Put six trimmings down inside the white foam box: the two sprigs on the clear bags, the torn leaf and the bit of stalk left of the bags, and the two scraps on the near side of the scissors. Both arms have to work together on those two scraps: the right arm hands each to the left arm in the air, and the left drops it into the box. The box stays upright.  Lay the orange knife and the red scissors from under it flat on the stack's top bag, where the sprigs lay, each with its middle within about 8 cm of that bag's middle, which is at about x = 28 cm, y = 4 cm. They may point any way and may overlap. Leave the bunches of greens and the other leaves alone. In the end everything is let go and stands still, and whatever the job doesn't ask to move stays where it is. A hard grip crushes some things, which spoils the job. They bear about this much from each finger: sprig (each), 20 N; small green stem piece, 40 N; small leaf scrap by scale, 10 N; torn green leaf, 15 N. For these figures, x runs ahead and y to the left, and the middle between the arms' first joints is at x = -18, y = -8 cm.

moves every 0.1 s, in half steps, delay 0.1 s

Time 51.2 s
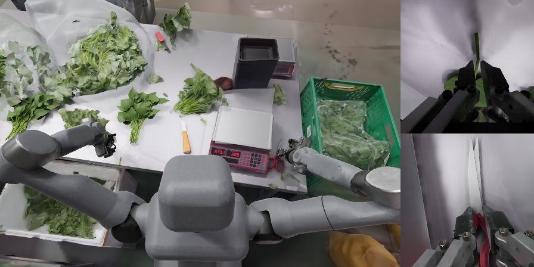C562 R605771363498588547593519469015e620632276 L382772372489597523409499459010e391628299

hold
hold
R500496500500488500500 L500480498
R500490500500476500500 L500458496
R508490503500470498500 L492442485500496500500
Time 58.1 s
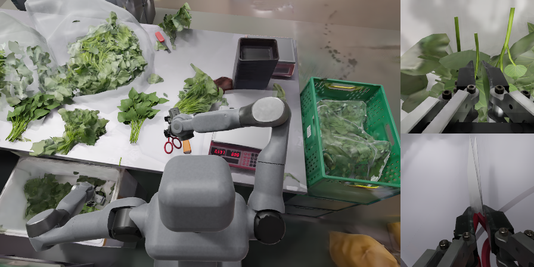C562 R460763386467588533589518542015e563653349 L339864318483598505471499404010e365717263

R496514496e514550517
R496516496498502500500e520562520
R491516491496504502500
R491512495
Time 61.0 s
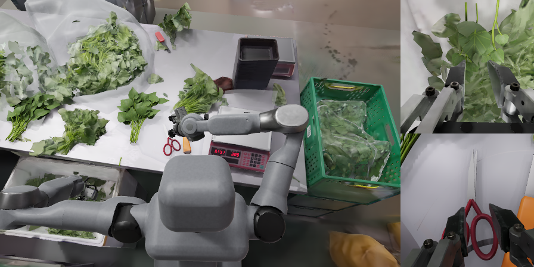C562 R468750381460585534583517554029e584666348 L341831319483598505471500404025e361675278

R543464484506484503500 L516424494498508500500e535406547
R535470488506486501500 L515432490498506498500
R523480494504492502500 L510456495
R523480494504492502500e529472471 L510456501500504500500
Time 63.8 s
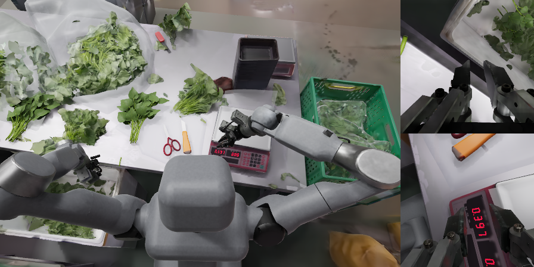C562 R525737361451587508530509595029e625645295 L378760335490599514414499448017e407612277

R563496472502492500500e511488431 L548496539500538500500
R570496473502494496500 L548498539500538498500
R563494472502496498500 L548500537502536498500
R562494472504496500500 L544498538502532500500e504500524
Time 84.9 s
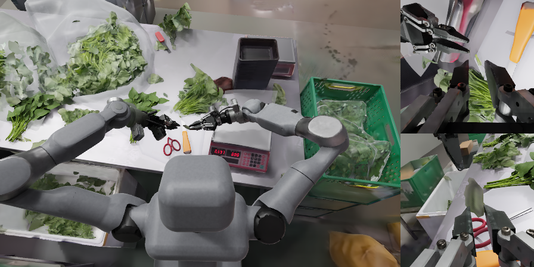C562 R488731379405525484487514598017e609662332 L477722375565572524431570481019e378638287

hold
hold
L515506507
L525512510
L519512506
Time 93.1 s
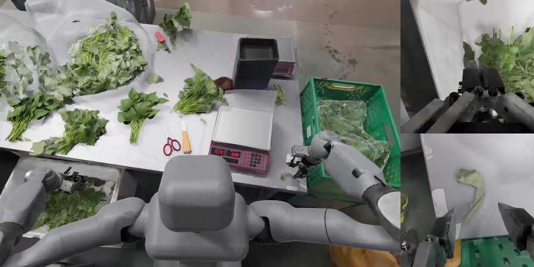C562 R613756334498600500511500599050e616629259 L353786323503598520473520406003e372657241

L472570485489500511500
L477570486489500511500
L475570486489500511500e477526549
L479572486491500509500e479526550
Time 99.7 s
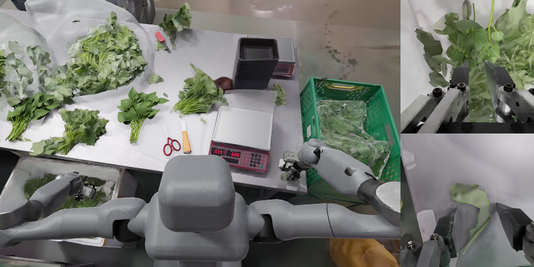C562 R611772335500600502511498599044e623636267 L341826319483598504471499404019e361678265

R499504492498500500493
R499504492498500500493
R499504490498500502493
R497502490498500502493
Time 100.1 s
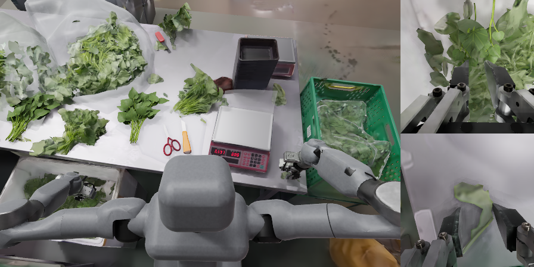C562 R611772336500600502510498599036e623636267 L341826319483598505471499404019e361678265

R499502490498500500493
R497502490498500500495
R497502492498500500495
R497502492498500500506
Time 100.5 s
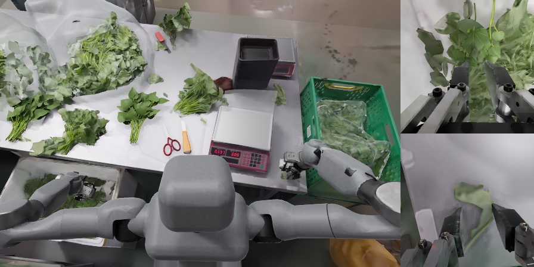C562 R611772335499600502510498599035e623635267 L341826319483598505471500404019e361677264

R497502492
R497502492
R497502492
R497502492
R497502492
R497502492
R497502492
R497502492
R497502492
R497502492
R497502492
R497502492
R495484494 L504480502
R495466494 L510458501
R487442515 L519428506
R478426526502500502500 L529412507498500500500
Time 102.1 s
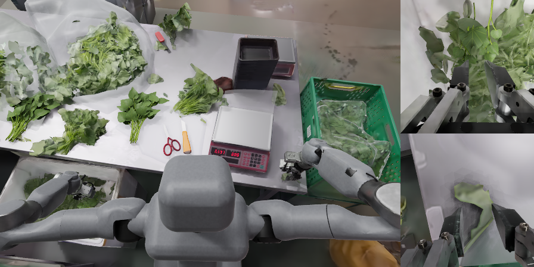C562 R610768334499600500511501599035e621633265 L342819319483598504472499404019e362673262

R466410538 L535400513496500500500
R460396544504498504500 L544398516
R450396547504496504500 L544396518498502500500e522444476
R444400548504498504500 L546396516494500503500e522450482
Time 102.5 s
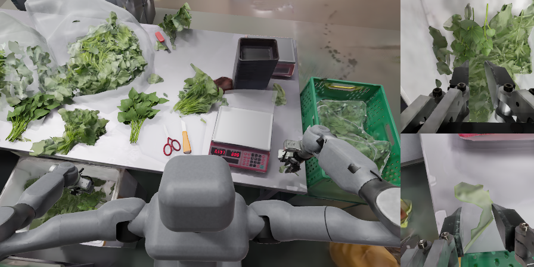C562 R602751338495600499511502599035e617629262 L348799320482598501473496404019e366663255

R449424537502498504500 L542414514
R461448528 L536430515498502500500
R462460522500498502500 L529436511
R475474515 L517458510500502500500
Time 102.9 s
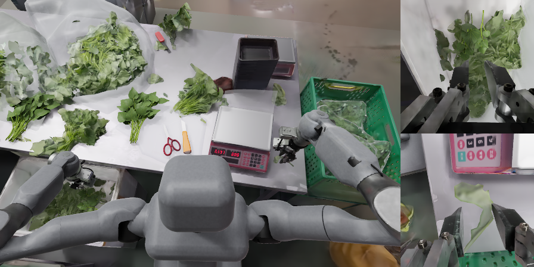C562 R592737344492600499510502599035e614626263 L356781322482598497473492404019e369656251

R477478514502498502500 L523460510
R467476513 L533450511498502500500
R463472516500500504500 L536438519498504500500
R477480510 L523462514e506484501
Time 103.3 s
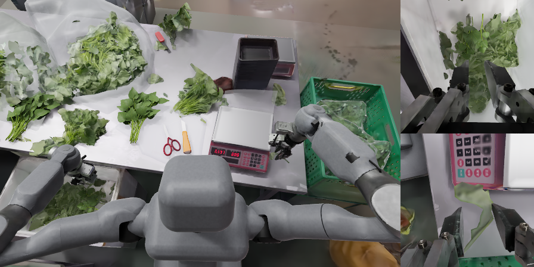C562 R586733346490600499510502599035e613624265 L362771323482598495472490404019e371654249

R475482513e485486508 L526464516502504500500e510480501
R463480514500498504500e479482512 L539456512500506498500
R459478516 L546448520502508498500
R451476517500498504500 L549450523504508496500
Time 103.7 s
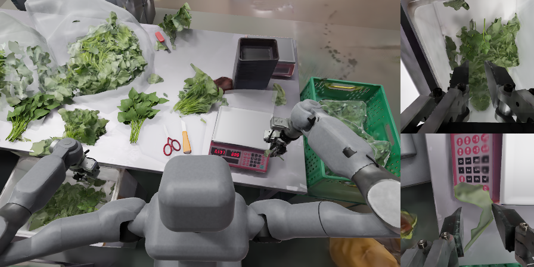C562 R580730348487599498510503599035e610622267 L369762326483598496469491405019e372651249

R439476516501498506500 L551454523504510496500e513472505
R461484512 L530472517502506498500e515464511
R459486512500498504500 L531478513502506498500
R441484516501498506500 L546472518503510494500
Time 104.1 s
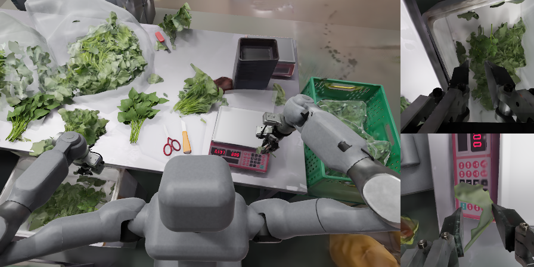C562 R570726350484599497509504599035e608620271 L377754330486599499464494407019e374647249

R430482519501496506500 L555466525505514493500
R430484519501496508500 L557468528507514493500e513472511
R430486521501498508500 L561474528507514491500e518466514
R430486519499498510500e471484535 L557478525505514493500
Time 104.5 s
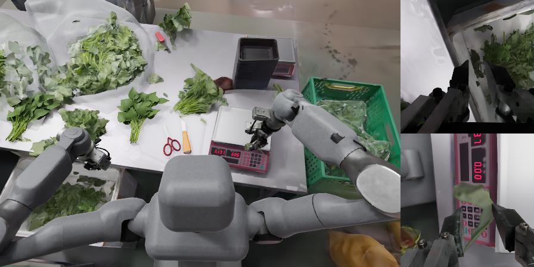C562 R556723353478597496508505600035e606619277 L389748335492600504456500410019e375646250

R430488521499496510500e472486537 L561482526507516491500
R434492523499496510500 L563482528507516489500
R430496523497496514500 L561482528507516489500e501490514
R430496523497494514500 L561482528509516491500e506484516
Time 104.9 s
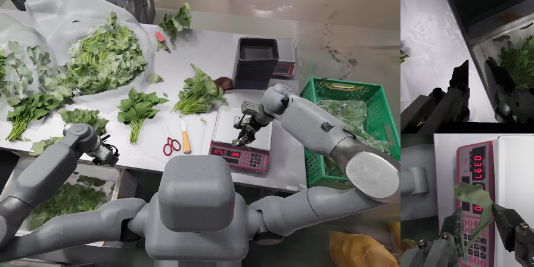C562 R542722357469595494506508600035e602617285 L401744340499600509446508416019e374645252

R430498523499494514500 L559484526507516491500
R428500525500494516500 L563484526507516489500
R430504525498494518500 L561484528509516489500
R430506527496494520500 L563482530509516491500
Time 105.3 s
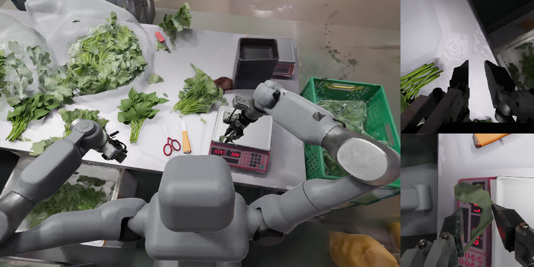C562 R528722362459591492501510600035e600619294 L413740346508599515438516423019e374645255

R430508527496494520500 L563482528507516489500e491506529
R430510527496494520500 L563482528507516489500
R430512527496494522500 L561484528507516489500
R433514529496494524500 L563484528509516489500
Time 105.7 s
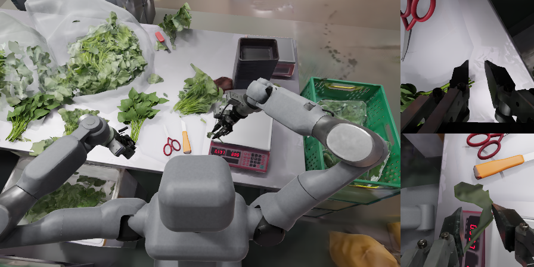C562 R514724367446583487496513599035e599624306 L426736352517597519431525432019e372647260

R433514529496494524500 L561482528509516489500
R433514529496494524500 L561482528507516489500
R434514527496494522500 L561482530507514489500
R436516526494494523500 L561482528507514491500
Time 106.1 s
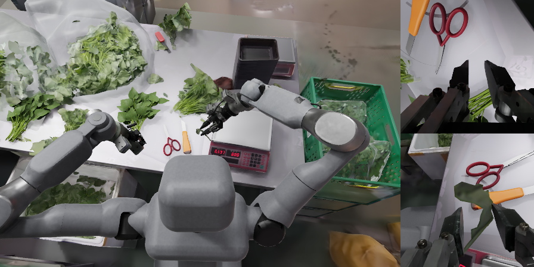C562 R501727372433572482489514598035e598631318 L439732358527594522426535443019e371647267

R444512524496494520500 L561482528507516491500
R452512521498494516500 L559484528507516491500e504494540
R459506516497496514500 L559484528507514489500e504496540
R465506514497496510500 L561482528509514489500
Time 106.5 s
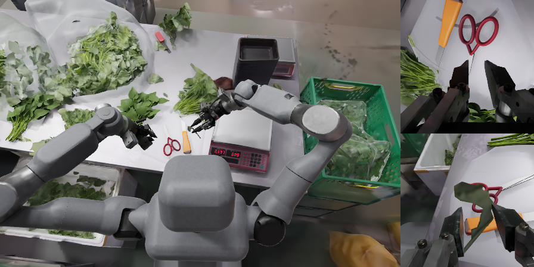C562 R491729377424562478484515598035e595639328 L452728363536590524423543453019e373644275

R477504510499498508500 L559482528507514491500
R481500508501498506500 L559484528507516491500
R488496503 L555484529507514491500
R492494501 L545488524505510493500
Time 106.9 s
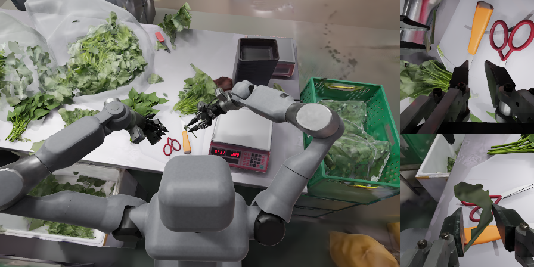C562 R487731379422558476482516597035e593643332 L465724369545586525421551465019e375641282

R494494501 L530492517504508496500
R496494500 L523494514504506496500e502504522
R496494500 L523492514504504496500e500506522
R496496500 L523492514502504496500
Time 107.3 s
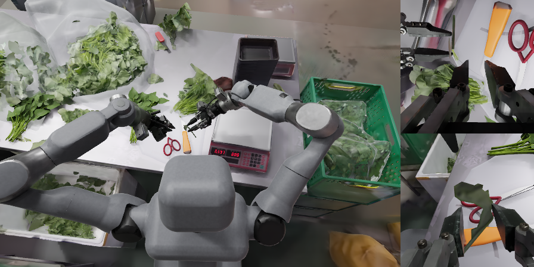C562 R487731379422558476482516597035e593643333 L472722372549584524421555471019e377639287

L513496511
L511498509502502498500
L513498507
L511498507502504498500
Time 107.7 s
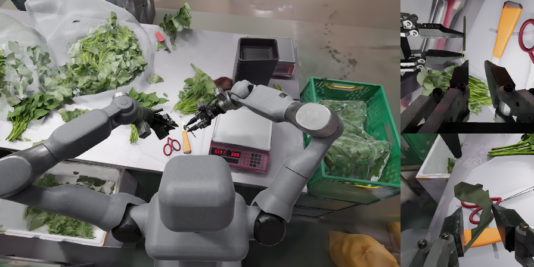C562 R486730379422557476481515597035e593643333 L475721373551582524422556474019e378639290

L509496507e497510512
L505498508
L507498507502500498500
L507498507
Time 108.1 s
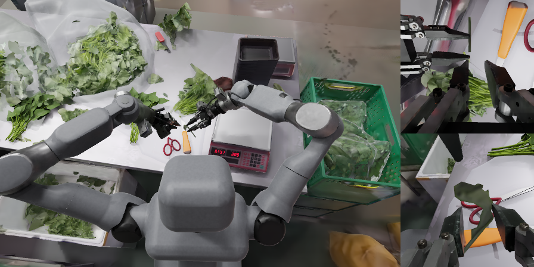C562 R486730379422557476481515597035e593643333 L477721374552582524422557476019e378640292

L505500506
L502500504
hold
hold
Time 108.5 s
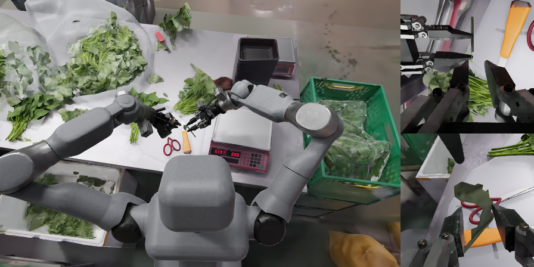C562 R486730379422557476481515597035e593643333 L478721375553581524422558476019e379639293

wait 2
L509512507
L519522510500502500500
L513518505
L511516505
L511516507
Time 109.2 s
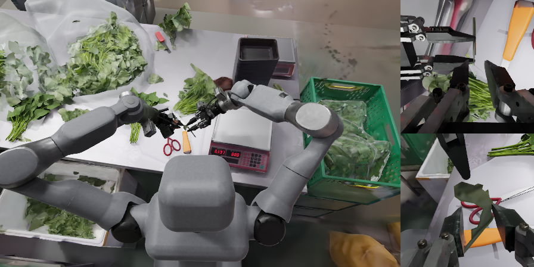C562 R486730379422557476481515597035e593643333 L481724376553581524422558477019e380639296

L511518505
L506510503
L504510504
L507510505
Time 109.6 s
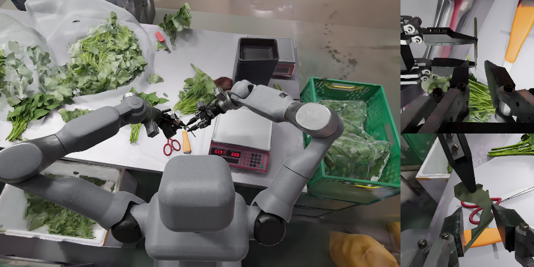C562 R486730379422557476481515597035e593643333 L483726377553581524422558477019e382638299

L506512503
L504510504e499508510
L504510502
L502506502500500500482
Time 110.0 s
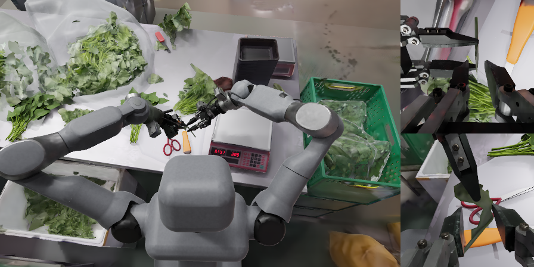C562 R486730379422557476481515597035e593643333 L484728378553581524422558477019e382638301

L500502500500500500482
L500500500500500500489
hold
hold
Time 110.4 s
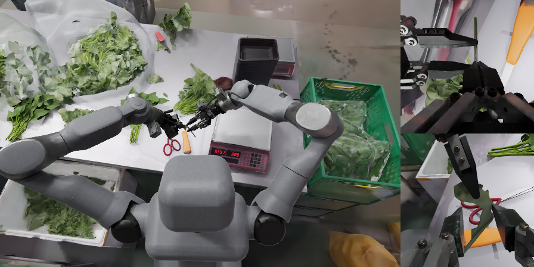C562 R486730379422557476481515597035e593643333 L484729378553581524422558476002e382639301

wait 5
R500502500500500500516
R500502500500500500516
R500502500500500500512
hold
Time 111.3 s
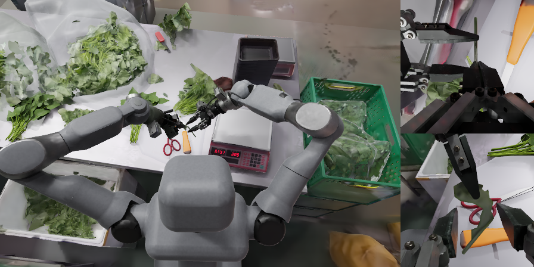C562 R486730379422557476481515597047e593643333 L484729378553581524422558477003e382639301

hold
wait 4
R515488505 L485484493
R529478509 L471468487
R542468518 L454470482496494502499
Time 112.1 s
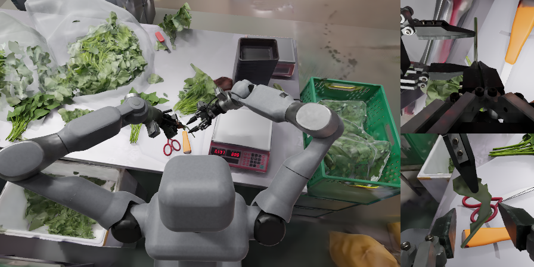C562 R488729379422557475481516597050e594642332 L482726377553581523422558477003e381639299

R548462519 L441484476492490505499
R546464520 L437502474493488507499
R542466520 L439514472491488509499
R538472516 L439520470489486509498
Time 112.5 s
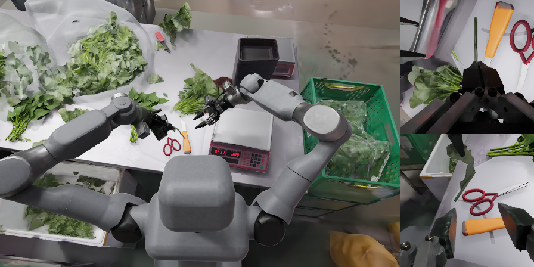C562 R496723381422557475481516597050e597641329 L471724372548585522421553468003e376643289

R534474515 L437520474489486509498e475530468
R525478512 L437522472489486509498e475534470
R521482510 L441520472489486509498
R517488506 L441520472489486509498
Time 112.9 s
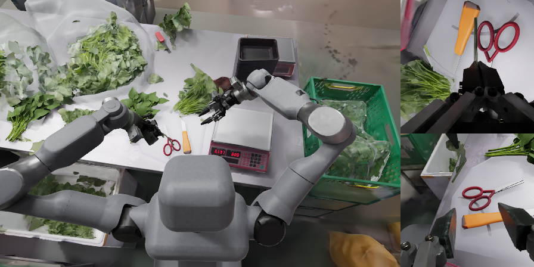C562 R502719383422557475481515597050e599641327 L457729366540590520422544456003e371648283

R513490505 L439520474491486509498
R506494503 L439522472489484507498
R504496504 L439522472489484509498
R504496502 L439520472489486509498
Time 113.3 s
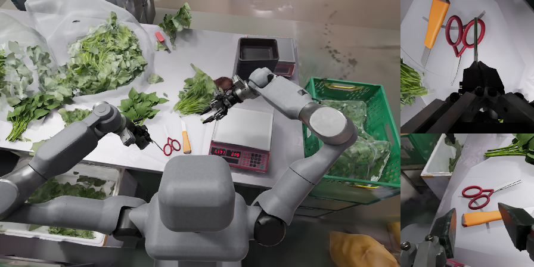C562 R503718384422557476481515597050e600641326 L445733360531594516424535445003e368653277

L439520472489486509498
L439520474489484509498
L439520474489484509498
L437520474489486509498e505488469
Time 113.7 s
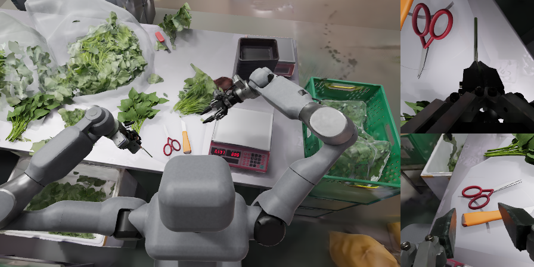C562 R504717384422557476481515597050e600641326 L432737354523597511428524435003e365658272

L437520474489486509498e513468469
Re508508499 L433520473489484511498
Re510508499 L435522470489484509498
R496500500 L435522472489484509498e524450478
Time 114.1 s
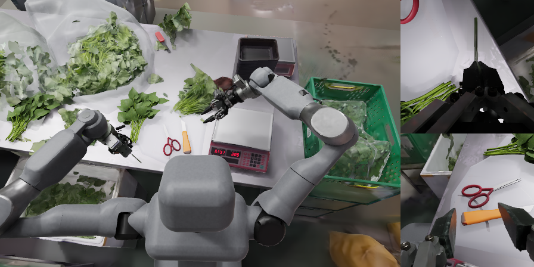C562 R504717384422558476481515597050e601641326 L419741348515599505434514426003e367655266

L437522472487484509498e535428484
L431520469487484511498
L435522470487484509498
L435522470487484511498e532446501
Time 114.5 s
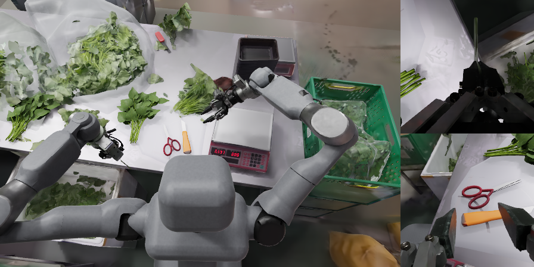C562 R504717384422557476481515597050e601641326 L406745343509600498442503419003e371647263

L433522473489484511498e539436506
L432524467487484511498
L435524468487484509498
L437526470489486509498
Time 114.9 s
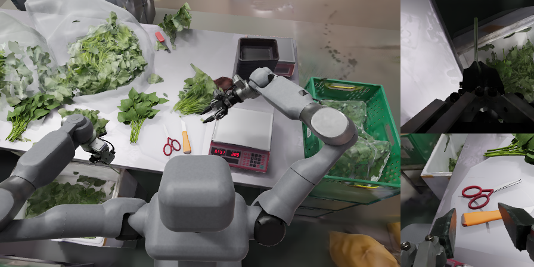C562 R504717384422557476481515597050e601642326 L394749337502600490451493413003e376639264

L435528470491486509498e522470516
L439532470493488509498e522470518
L437534468493488509498
L443540470493488507498
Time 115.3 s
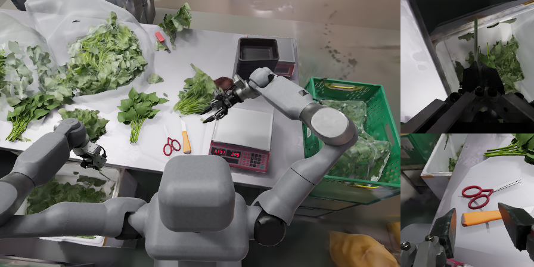C562 R504717384422557476481515597050e601642326 L381755332497599485460485410003e379635266

L443542474495488507498
L447544473497490506498
L447546473499492506498
L451550475501494506498
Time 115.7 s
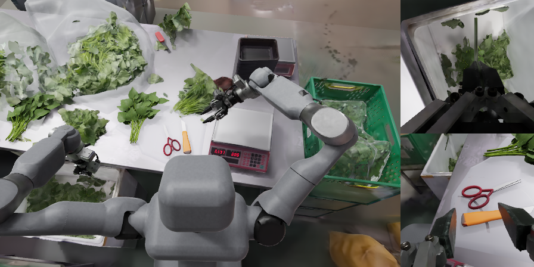C562 R504717384422557476481515597050e601642326 L370763327493598482466481408003e377637267

L453552475501494506498
L457554474502494504498
L457556476504494504498
Re508508499 L460558478504496504498
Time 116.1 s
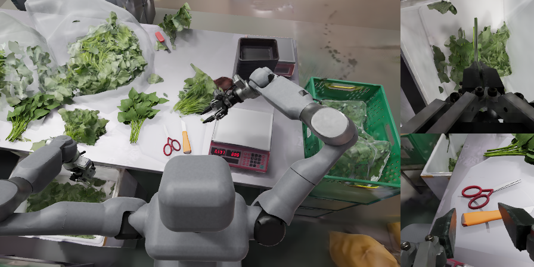C562 R504717384422557476481515597050e601642326 L361774323490598484470482406003e375641267

Re508508499 L462560480506498503498
L466562479506498503498
L468562479508498503498
L468564481508498503498
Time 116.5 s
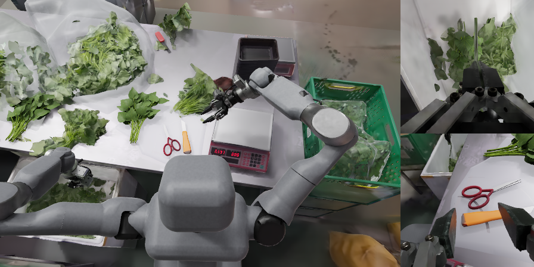C562 R504717384422557476481515597050e602643326 L353786320488599490471487405003e372645268

L470564479506498503498
L470564483506500503498
L472566481506500501498
L474568480506500501498
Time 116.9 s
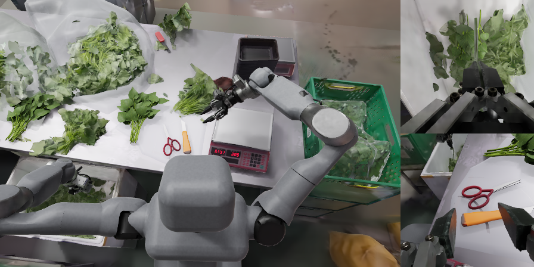C562 R504717384422557476481515597050e602643326 L348799318486599497471493404003e368652269

L472568483506500503499
L476568484
L478570484504498502498
L481570488e483550514
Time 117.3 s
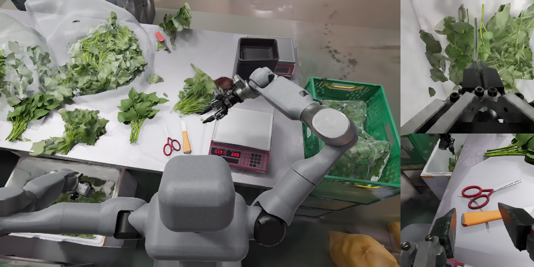C562 R504717384422557476481515597050e602643326 L343813316485599502471497404003e365661270

L480570484502500502498
L483570494
L485570493
L488570497502498502498
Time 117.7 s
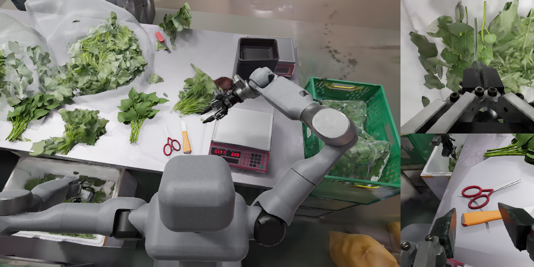C562 R504717384422557476481515597050e602643326 L340828314485599504471499404003e361673271

L486568499
L490566499
L492556499
L492536499
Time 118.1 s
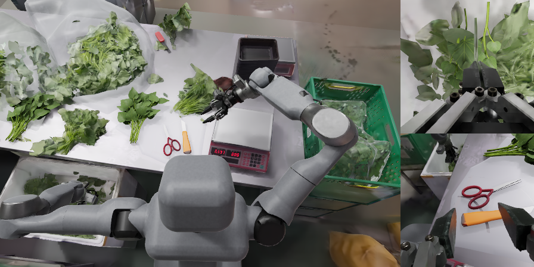C562 R504717384422557476481515597050e602643326 L339842314484599505471500404003e360686271

L492528501
L494528501
L498528500
L496518502
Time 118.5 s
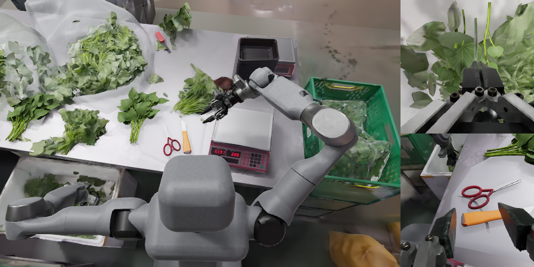C562 R504717384422557476481515597050e602643326 L339848314484599505472500404003e360693270

L496512504
Re508508499 L496512504
Re508508499 L498512502
L498512502
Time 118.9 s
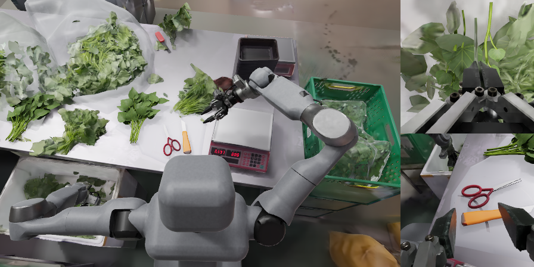C562 R504717384422558476481515597050e603643326 L338851314484599505472500404003e360697270

L498508502
L498508502
L498510502
L500508502
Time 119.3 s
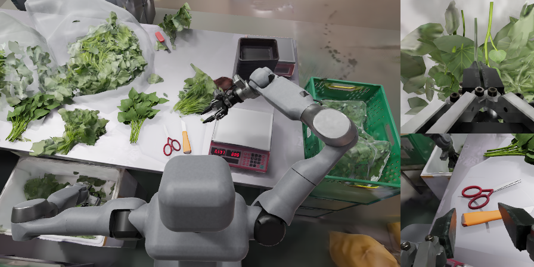C562 R504717384422557476481515597050e603644326 L338853314484599505472500404003e360699270

hold
hold
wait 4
L500500500500500500516
L500500500500500500516
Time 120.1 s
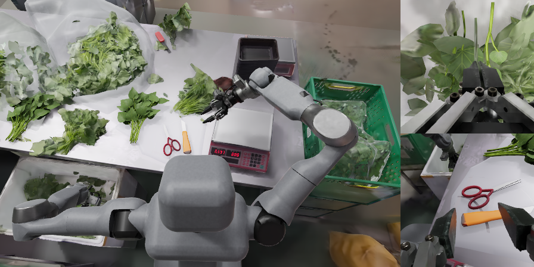C562 R504717384422557476481515597050e603644326 L338854314484599505472500404004e360700270

L500500500500500500513
hold
hold
hold
